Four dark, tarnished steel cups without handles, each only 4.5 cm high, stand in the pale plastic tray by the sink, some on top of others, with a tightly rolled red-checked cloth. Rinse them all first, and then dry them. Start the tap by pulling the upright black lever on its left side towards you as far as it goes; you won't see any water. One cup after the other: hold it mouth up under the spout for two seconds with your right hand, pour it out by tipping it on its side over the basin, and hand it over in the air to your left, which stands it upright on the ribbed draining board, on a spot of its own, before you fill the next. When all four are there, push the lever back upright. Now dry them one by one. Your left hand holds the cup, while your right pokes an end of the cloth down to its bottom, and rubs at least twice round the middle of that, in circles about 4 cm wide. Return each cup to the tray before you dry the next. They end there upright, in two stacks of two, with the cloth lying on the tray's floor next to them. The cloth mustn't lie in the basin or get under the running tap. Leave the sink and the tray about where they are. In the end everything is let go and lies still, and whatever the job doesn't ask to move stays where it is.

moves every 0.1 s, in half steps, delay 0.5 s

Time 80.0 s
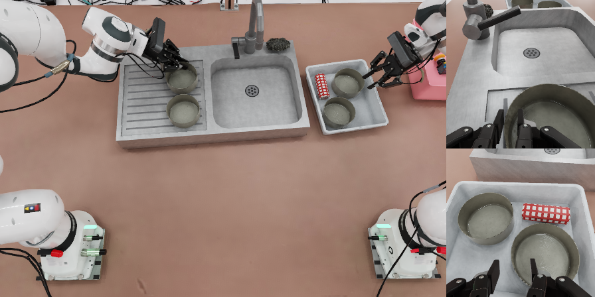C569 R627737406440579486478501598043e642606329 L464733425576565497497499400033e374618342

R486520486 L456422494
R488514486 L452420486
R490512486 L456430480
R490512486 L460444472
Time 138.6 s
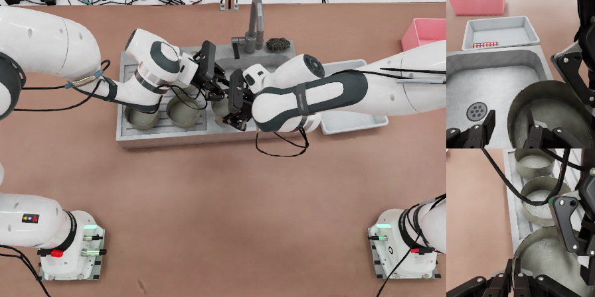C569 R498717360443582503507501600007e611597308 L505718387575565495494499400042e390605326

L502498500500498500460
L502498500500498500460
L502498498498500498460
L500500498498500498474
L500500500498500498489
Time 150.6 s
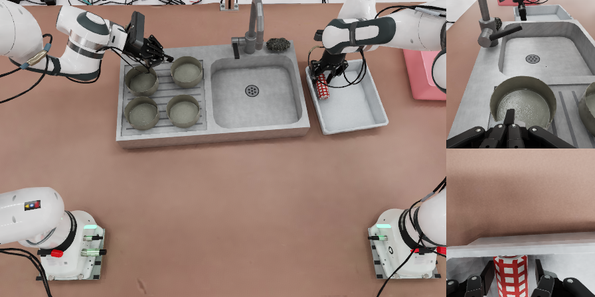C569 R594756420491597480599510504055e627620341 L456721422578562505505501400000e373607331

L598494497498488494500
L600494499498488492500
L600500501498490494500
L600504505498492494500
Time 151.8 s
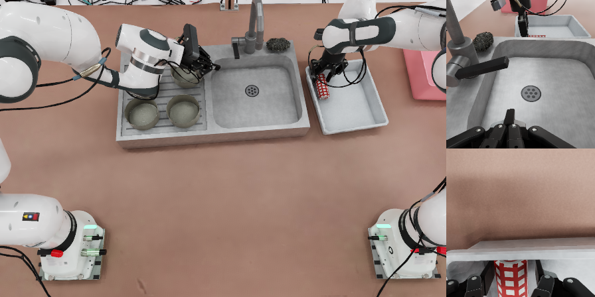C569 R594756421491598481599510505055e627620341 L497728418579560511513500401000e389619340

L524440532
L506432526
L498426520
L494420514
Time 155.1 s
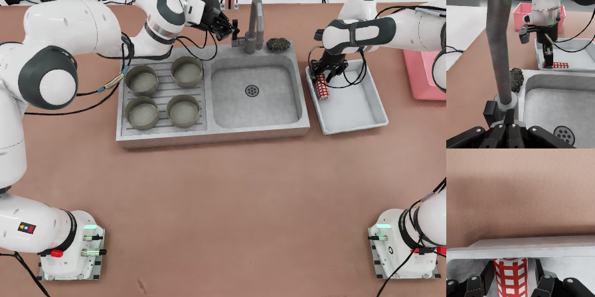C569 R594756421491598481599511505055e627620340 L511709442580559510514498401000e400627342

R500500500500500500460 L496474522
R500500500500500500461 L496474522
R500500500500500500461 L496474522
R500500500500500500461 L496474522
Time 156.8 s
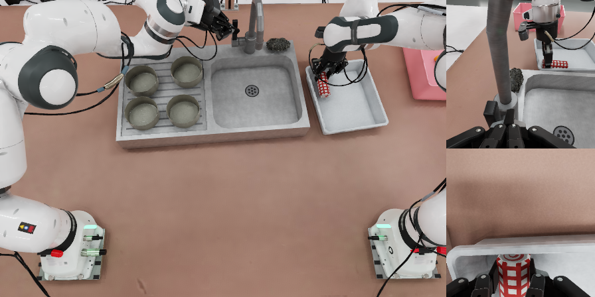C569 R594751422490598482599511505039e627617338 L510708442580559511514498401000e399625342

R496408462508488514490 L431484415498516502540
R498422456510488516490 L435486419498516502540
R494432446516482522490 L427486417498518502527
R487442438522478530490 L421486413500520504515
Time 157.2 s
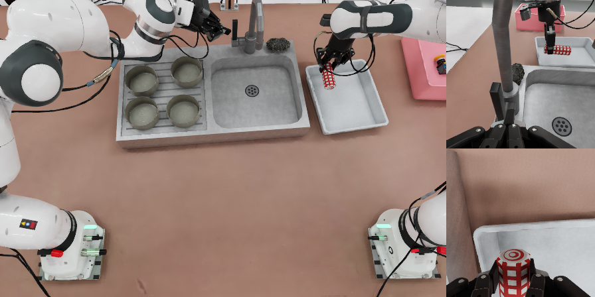C569 R594734421490598483599511505039e628609331 L501708439580559512514500401001e393620340

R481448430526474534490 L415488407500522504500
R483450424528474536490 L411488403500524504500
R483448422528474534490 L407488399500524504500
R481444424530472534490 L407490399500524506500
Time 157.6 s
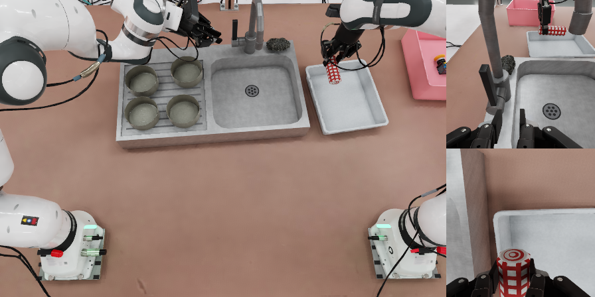C569 R593723417483598487598519512039e630602322 L493709434580560507509500400037e389615338

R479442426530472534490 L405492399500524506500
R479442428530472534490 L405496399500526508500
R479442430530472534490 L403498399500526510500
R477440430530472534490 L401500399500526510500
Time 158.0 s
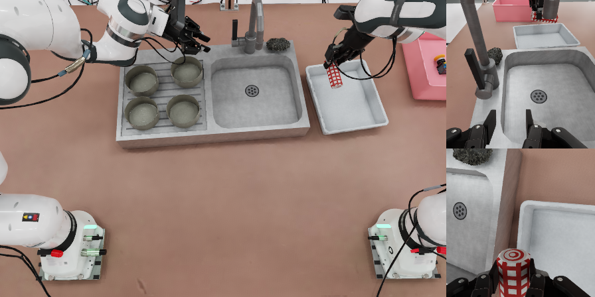C569 R589716408464593496589535528039e632594310 L483710426580561500499501400041e384611335

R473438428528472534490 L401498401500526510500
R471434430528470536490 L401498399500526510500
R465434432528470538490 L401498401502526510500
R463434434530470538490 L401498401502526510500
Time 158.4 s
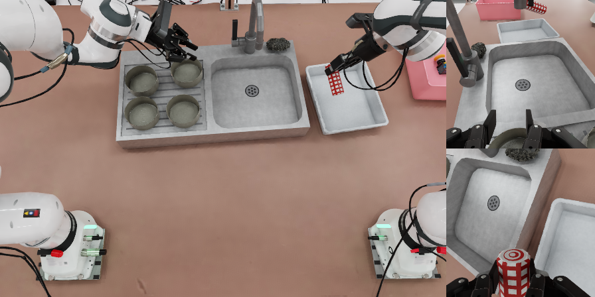C569 R585709398447584504576546546039e633589296 L472710418579561492489501401041e379606331

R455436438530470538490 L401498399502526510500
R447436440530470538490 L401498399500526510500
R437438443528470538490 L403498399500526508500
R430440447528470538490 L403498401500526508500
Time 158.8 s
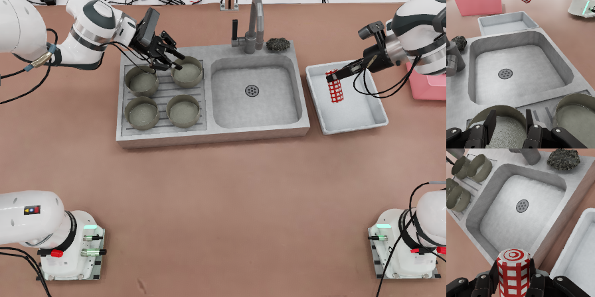C569 R580701386429570507557550565039e633587285 L459712409575564483476501403041e376603326

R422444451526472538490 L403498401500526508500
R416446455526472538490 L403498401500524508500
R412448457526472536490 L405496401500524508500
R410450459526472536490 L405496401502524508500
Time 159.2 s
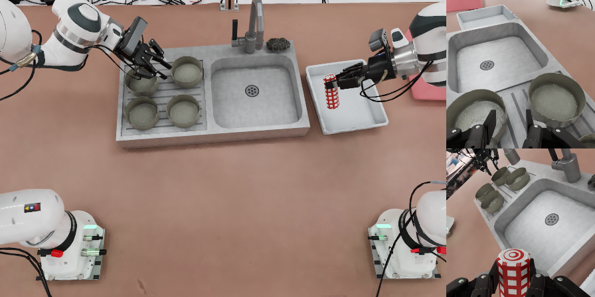C569 R573694377416554506537548579039e633586279 L447714400571566475465501406041e373600323

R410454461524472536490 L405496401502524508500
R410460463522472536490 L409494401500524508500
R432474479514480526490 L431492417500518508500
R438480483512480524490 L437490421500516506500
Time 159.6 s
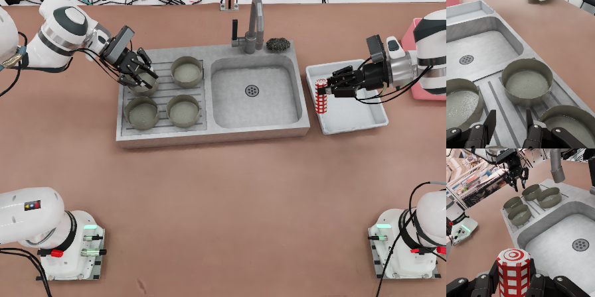C569 R564689370408540502520542588039e633586278 L436716393567567468456501410041e371598320

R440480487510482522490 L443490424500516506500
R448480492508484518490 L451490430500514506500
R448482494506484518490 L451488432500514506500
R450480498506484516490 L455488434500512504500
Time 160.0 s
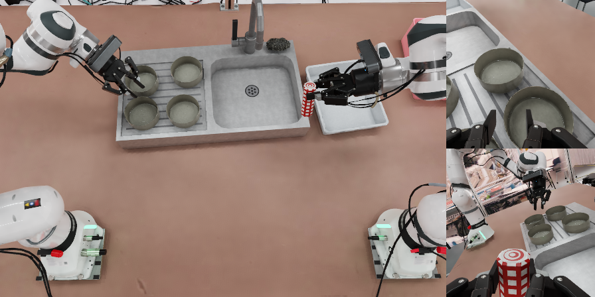C569 R553683363403525495503532595039e633586279 L425718385562569463448501415041e370597317

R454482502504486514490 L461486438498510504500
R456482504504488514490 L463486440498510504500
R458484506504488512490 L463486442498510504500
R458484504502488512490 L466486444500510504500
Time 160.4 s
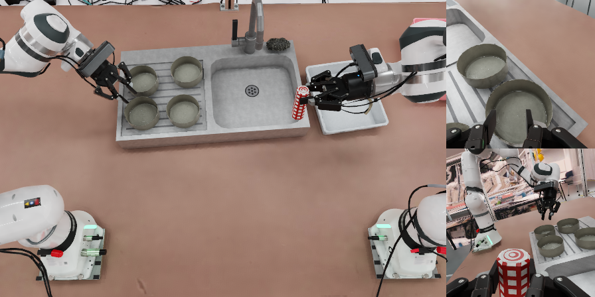C569 R548682360402518491496526596039e632586282 L420718381559570460443501418041e369596315

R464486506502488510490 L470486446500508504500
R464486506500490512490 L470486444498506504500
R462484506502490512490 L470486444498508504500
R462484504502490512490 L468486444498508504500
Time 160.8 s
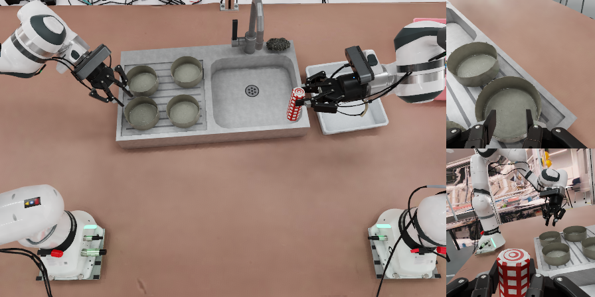C569 R545680358402514488491522597039e632586284 L417719379557571458440500420041e369595314

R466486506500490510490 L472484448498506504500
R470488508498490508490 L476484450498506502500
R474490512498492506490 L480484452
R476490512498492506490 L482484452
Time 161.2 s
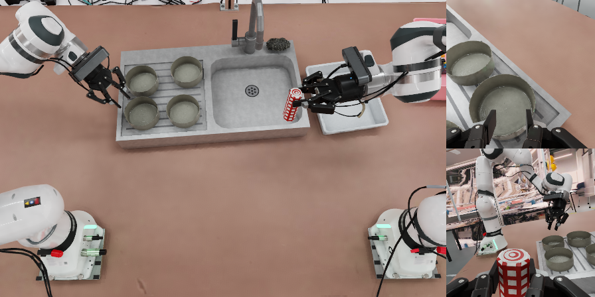C569 R543679357402511486489519597039e632587285 L415719378556571457439500421041e369595314

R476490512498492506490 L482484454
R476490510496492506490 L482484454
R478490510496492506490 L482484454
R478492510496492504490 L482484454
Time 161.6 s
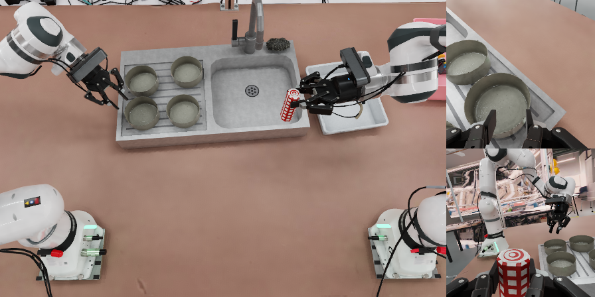C569 R542679357402510485487518598039e632587286 L413719377556571456438500421041e369595314

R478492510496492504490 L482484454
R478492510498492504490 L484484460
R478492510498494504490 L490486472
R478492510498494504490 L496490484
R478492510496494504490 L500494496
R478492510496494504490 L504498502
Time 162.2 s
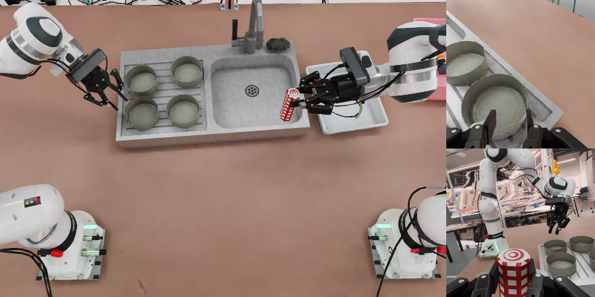C569 R542679357402509485487518598039e632587287 L412719374555570455437499422041e369594312

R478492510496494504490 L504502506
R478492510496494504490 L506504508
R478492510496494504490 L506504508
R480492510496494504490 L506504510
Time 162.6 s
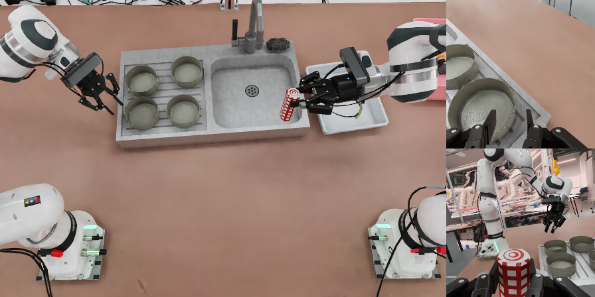C569 R542679357402509485487518598039e632587287 L410717370554571455437499423041e370592309

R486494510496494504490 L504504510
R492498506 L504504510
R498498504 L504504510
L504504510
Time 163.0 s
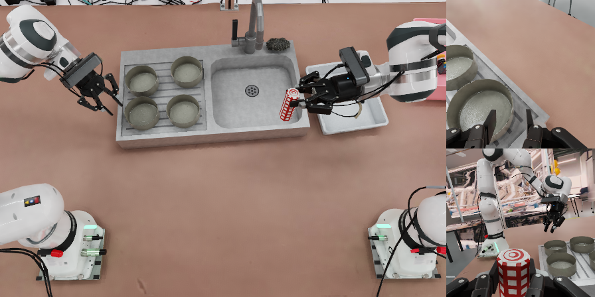C569 R541679357402509484486518597039e631587288 L410717370554571455437499423041e370592308

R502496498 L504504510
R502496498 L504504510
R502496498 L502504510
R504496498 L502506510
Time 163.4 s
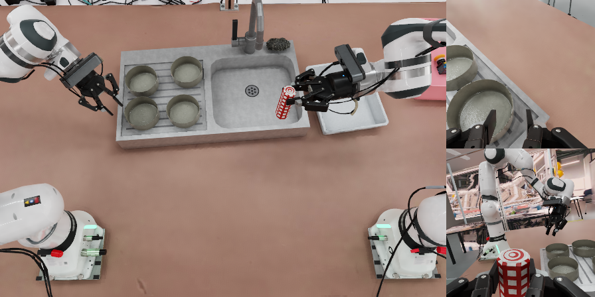C569 R539678358402507482484518597039e631588291 L411717370553571455436499423041e370592308

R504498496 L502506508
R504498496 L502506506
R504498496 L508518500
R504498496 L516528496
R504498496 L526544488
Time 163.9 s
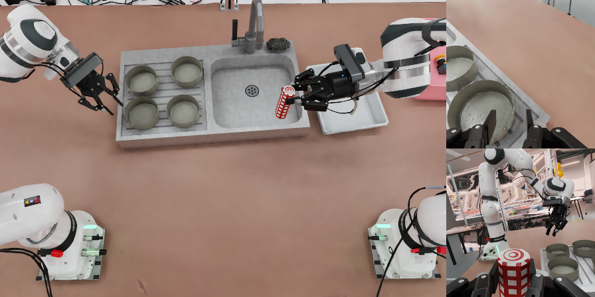C569 R538678358402507482484518597039e631588291 L411716370553572455436499423041e370592308

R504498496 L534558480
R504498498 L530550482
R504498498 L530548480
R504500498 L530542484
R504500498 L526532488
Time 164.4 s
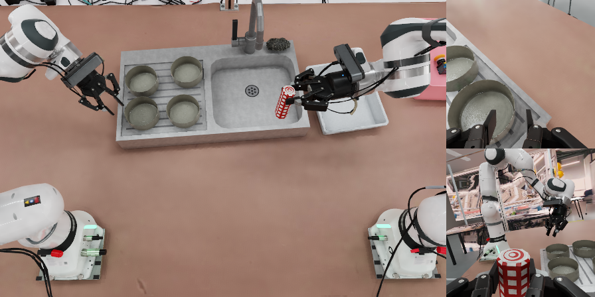C569 R538678358402506482484518597039e631588291 L412718370553571455436499423041e370592309

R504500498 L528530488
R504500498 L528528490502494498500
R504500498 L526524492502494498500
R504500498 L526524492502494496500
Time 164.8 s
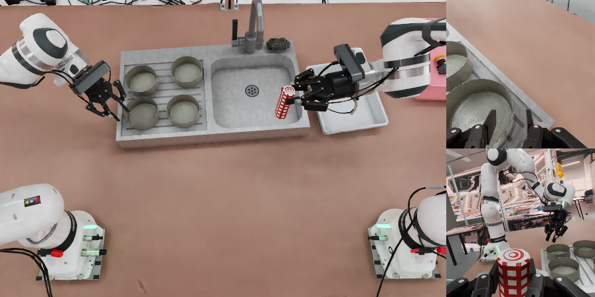C569 R538678358402506482483519597039e631588291 L415725367552572453435498424041e370594312

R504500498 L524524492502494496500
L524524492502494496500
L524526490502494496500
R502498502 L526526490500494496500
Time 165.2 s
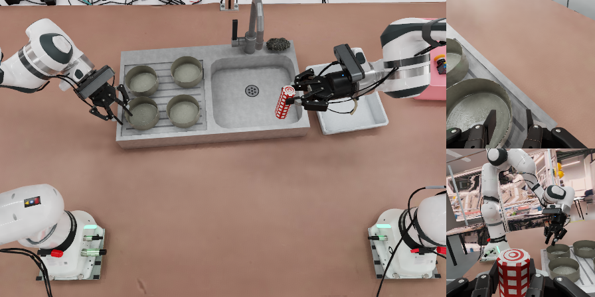C569 R538678358402506482483519597039e631588291 L416728366551572453435497424041e370594313

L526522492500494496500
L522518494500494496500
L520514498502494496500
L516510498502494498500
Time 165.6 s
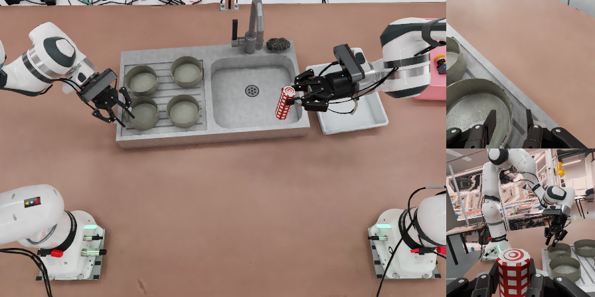C569 R538678358402507481483519597039e631588291 L417730365551572454435498424041e370595314

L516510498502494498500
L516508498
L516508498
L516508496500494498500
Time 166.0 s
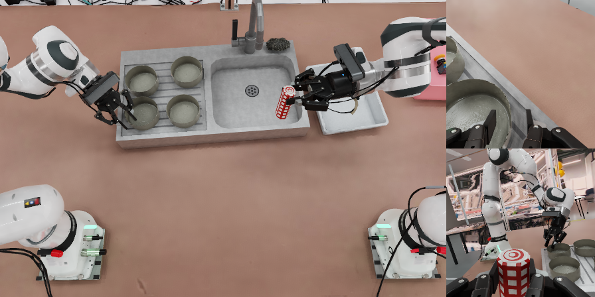C569 R539678358402507481483519597039e631588291 L418732364552572453435498424041e370595314

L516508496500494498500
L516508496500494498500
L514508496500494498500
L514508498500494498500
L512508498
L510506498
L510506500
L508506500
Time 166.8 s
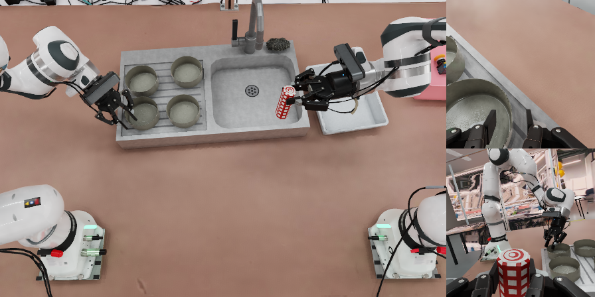C569 R539678358402507481483519597039e631588291 L419732364552572454435498424041e370595315

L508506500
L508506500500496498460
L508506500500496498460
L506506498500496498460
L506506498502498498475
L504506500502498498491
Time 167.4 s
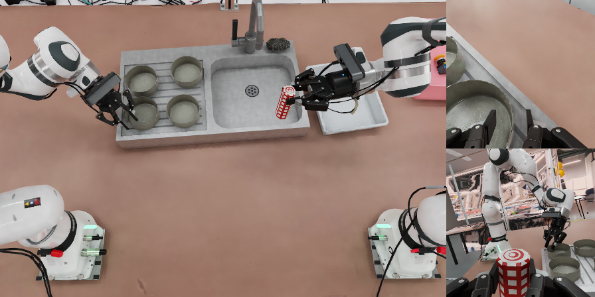C569 R539678358402507481483519597039e631588291 L419732364552572454435498424040e370595315

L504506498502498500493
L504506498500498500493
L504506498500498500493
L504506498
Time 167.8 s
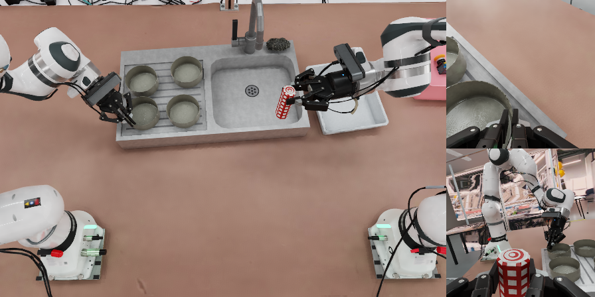C569 R539678358402507481483519597039e631588291 L420732364553572454436498423007e370595315

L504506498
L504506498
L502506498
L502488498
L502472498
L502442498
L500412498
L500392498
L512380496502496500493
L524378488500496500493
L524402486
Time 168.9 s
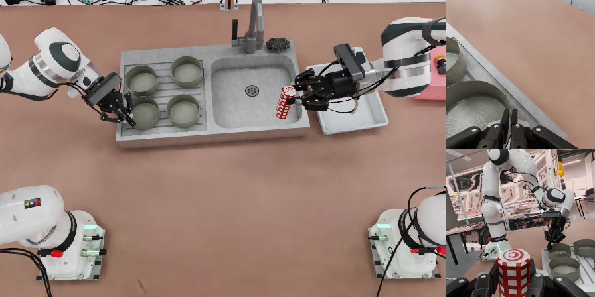C569 R539678358402507481483519597039e631588291 L420732364553571454436498423007e371594313

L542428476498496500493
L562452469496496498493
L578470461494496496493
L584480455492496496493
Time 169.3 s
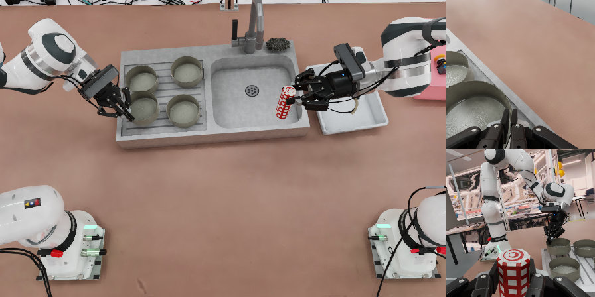C569 R539678358402507481483519597039e631588291 L423718364555570454436500423007e373591307

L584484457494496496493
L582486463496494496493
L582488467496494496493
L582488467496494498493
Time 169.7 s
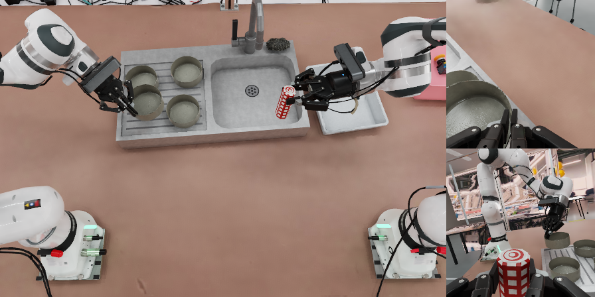C569 R539678358402507481483519597039e631588291 L432712361557568454437500422007e376590302

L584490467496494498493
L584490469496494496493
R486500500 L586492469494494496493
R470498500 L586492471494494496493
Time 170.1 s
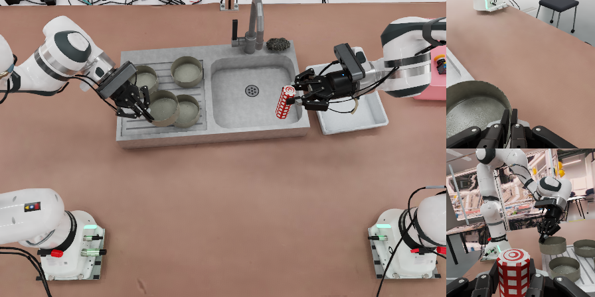C569 R539678358402507481483519597039e631588291 L446712356560564452438500422007e378590301

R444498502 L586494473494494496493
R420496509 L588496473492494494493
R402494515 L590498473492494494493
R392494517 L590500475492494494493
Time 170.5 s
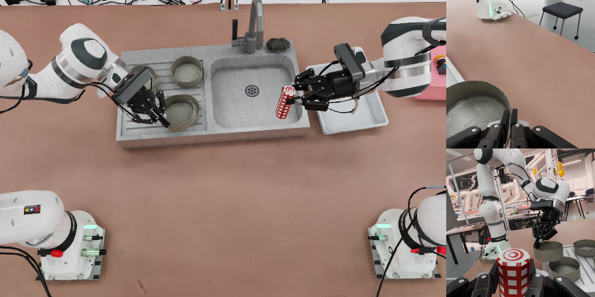C569 R539678358402507481483519597039e631588291 L457711351562562452439500421007e381590301

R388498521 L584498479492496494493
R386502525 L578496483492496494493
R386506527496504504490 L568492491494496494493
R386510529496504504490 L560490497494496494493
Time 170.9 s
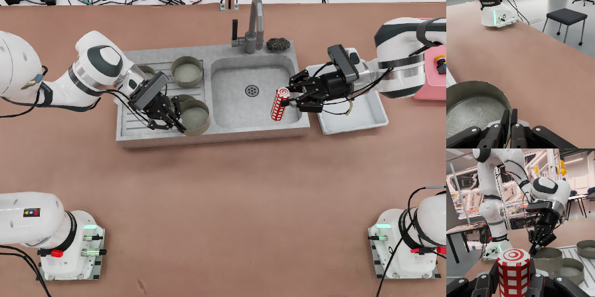C569 R532677356402508480482519597039e630588291 L470711347565559452441500419007e383590301

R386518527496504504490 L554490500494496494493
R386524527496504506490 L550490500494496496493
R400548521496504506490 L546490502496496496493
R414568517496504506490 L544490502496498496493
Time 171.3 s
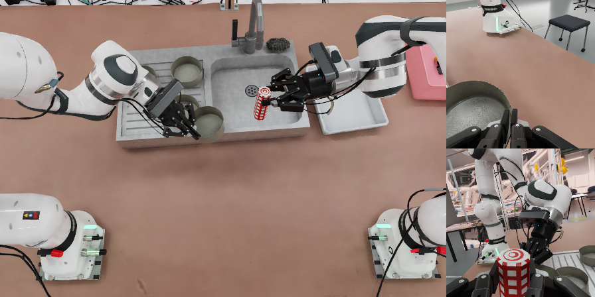C569 R518675356402510480482517597039e627588292 L480712342567557452442500419007e385591303

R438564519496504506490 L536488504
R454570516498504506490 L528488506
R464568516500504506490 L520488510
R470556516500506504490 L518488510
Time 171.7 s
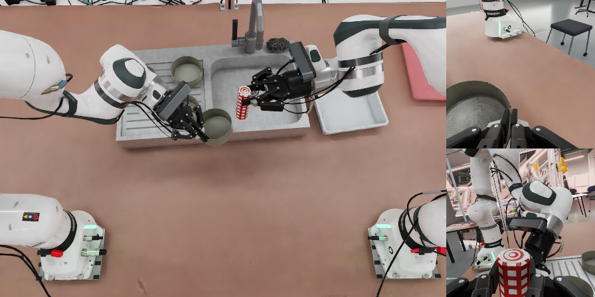C569 R504676356402510480482518597039e624591298 L486712340568555452443499418007e386592305

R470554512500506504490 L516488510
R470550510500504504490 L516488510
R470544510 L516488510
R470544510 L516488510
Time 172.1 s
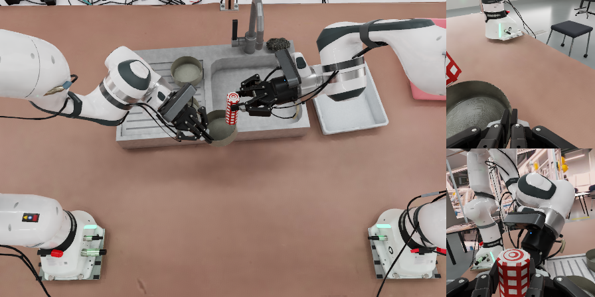C569 R501683356402509480482519596039e621593304 L488712340569554451442500418007e387592306

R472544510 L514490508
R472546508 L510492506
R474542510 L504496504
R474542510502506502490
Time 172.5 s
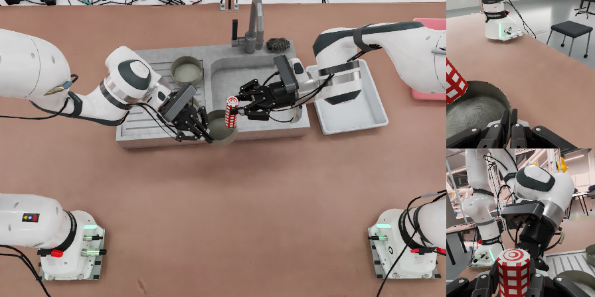C569 R500687355402508480482520596039e621595308 L488712340569554451443499418007e387592307

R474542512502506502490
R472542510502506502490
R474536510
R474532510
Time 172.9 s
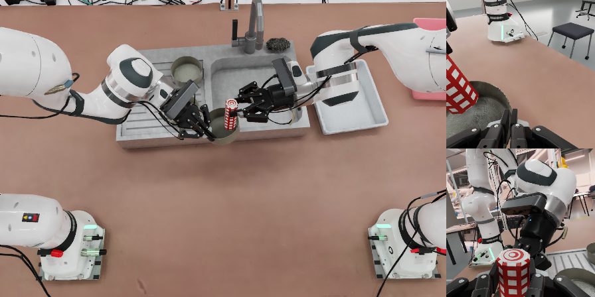C569 R500690355402508479481520596039e620596310 L490711341569553452443499418007e387593307

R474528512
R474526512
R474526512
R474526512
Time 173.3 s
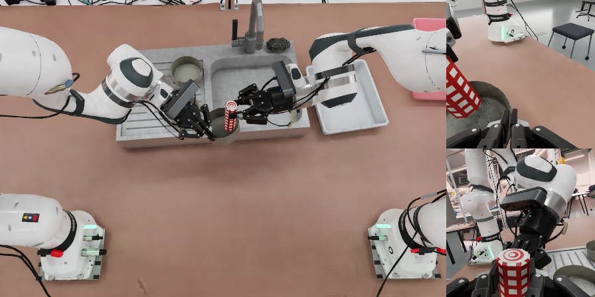C569 R500692355402508480482520596039e620597311 L490711341569553452443499418007e387593307

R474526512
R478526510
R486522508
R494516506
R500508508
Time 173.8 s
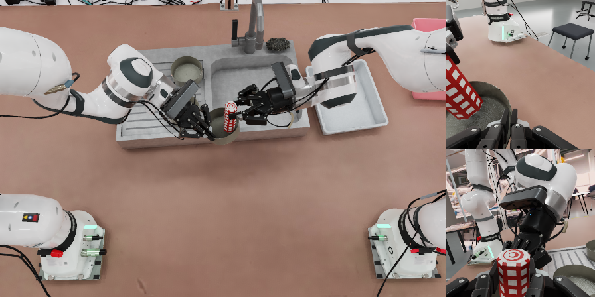C569 R499693355402508481483519597039e619597312 L490711341569553452443499418007e387593307

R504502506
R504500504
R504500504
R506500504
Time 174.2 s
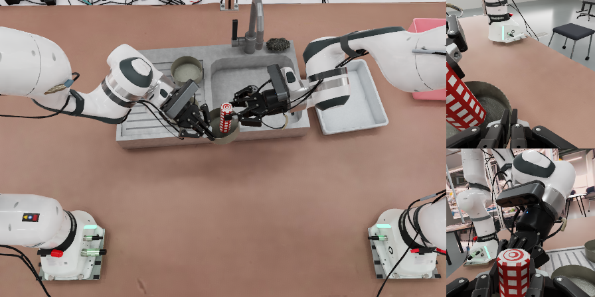C569 R496695355402507481483519597039e618599314 L490711341570553452443499418007e387593307

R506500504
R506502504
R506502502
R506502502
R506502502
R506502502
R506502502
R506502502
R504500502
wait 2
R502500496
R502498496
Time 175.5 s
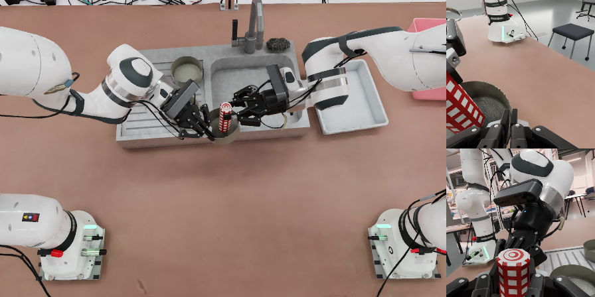C569 R496696356402507482484519597039e618599315 L490711341570553451443499418007e387593307

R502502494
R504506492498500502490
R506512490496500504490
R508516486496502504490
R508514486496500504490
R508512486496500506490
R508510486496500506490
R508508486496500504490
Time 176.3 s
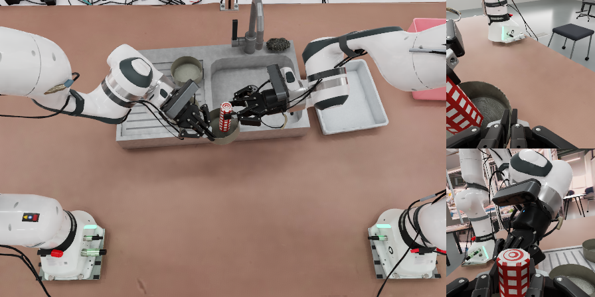C569 R496696356402507482484519597039e617600316 L490711341570553451443499418007e387593307

R508506488 L502496502
R508504488 L502496502
R508504488 L502496502
R508504488 L502496502
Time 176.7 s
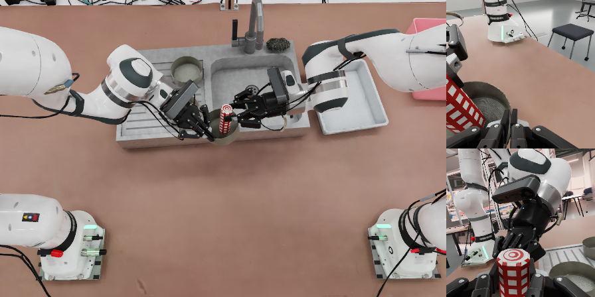C569 R497698356402506483485520597039e617600317 L490711340569553451443499418007e387593307

R508504488 L502496502
R508504488 L502496502
R508504488 L502496502
R508504490 L502496502
R506502492 L502496504
R506502496 L502496504
R504504498 L500498504
R504504498 L500498504
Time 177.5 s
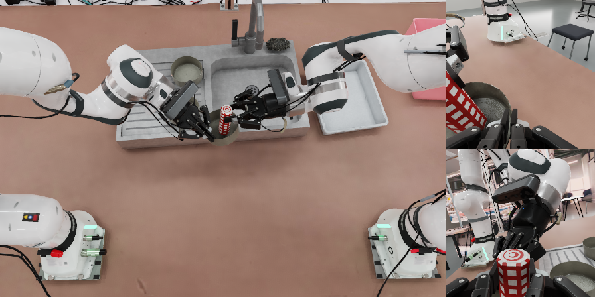C569 R497698355402505483485521597039e617601317 L490711340569553451443499418007e387593307

R504504498 L500498504
R504504498 L500498504
R504504498 L500498504
R504504498 L500498504
